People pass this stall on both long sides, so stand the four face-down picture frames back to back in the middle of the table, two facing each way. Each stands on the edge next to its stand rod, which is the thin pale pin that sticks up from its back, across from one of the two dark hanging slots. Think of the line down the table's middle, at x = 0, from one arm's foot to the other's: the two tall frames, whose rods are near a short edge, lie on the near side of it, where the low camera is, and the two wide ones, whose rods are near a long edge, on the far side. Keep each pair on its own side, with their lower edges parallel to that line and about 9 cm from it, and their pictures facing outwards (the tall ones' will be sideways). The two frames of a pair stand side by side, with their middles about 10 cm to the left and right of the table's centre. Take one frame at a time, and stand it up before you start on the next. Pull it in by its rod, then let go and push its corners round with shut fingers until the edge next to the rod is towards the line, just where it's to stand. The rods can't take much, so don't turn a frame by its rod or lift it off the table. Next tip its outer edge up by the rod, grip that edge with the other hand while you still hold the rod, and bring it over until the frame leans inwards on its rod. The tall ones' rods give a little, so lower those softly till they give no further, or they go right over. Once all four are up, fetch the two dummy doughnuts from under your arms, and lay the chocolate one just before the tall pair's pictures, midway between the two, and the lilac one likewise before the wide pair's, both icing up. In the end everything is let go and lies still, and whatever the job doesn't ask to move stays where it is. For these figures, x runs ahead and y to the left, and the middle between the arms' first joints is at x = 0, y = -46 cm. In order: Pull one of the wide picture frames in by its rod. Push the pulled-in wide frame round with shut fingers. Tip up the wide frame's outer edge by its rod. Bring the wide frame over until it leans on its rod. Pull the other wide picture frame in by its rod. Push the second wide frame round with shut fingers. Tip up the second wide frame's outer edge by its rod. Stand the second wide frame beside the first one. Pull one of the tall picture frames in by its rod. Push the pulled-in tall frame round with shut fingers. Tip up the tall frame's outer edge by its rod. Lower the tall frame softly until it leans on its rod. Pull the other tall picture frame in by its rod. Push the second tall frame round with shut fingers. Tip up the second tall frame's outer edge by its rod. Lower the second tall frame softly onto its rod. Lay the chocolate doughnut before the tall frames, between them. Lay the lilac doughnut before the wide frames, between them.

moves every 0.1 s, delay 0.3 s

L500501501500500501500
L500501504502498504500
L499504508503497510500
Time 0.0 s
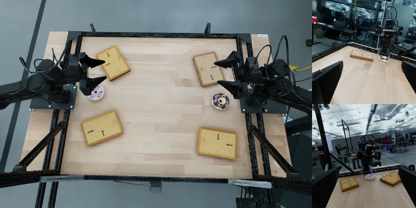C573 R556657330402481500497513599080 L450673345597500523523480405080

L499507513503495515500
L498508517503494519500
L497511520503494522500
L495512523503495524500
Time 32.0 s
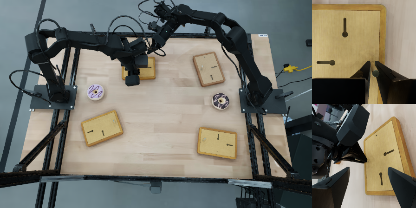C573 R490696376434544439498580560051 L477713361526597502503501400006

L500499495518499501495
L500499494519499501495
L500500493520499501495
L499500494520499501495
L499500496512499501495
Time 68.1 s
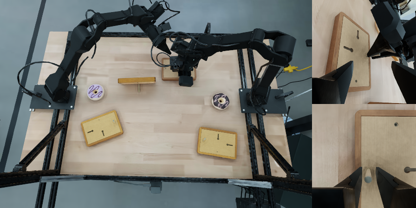C573 R529712355475597498497502600007 L517700378566546441499421438051

R501501499499500499494
R501500500506500500494
R501500501512500500494
R500500499517501500494
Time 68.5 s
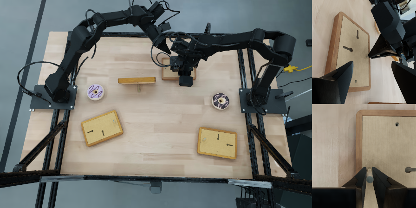C573 R529712355475597498498502600007 L517700378566546441499421438051

R500499496517501500494
R501499497511501500494
R500499497510500500494
R500499496511500500494
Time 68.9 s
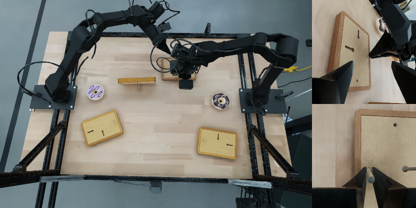C573 R529713354475595517497482598007 L517700378566546441499421438051

R500500496513500500494
R500500497511501500494
R500499497511501500494
R501499497511500500494
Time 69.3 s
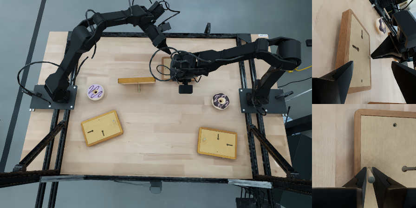C573 R529713353475592531497468595007 L517700378566546441499421438051

R500499497508500500494
R500500498508500500494
R499499497510501500494
R501500497511501500494
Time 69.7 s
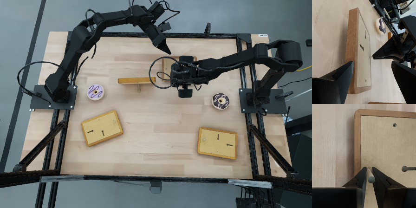C573 R529713352475587543497454589007 L517700378566546441499421438051

R500500498509500500494
R499500498509500500494
R499500498510501500494
R500500497509501500494
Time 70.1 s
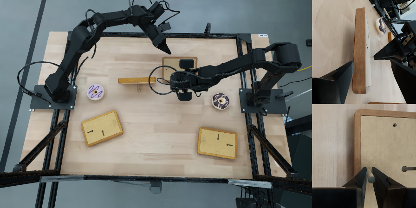C573 R529713351475580554497443582007 L517700378566546441499421438051

R500500499505500500494
hold
hold
hold
